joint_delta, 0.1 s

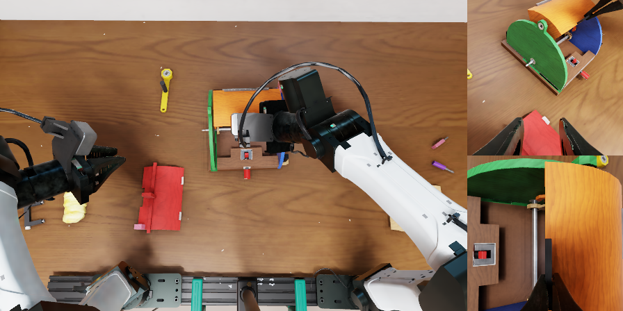R joints 29 92 67 -28 -16 -67, 346 -11 162, 39 52 -76, 88 4 47, 4. L joints 36 74 62 -80 59 77, 244 256 233, 51 -68 -53, -69 -69 21, 25. Camera 63 34 786, 32 0 -95, 1 -100 0

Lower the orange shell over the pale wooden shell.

R502506490511495498496
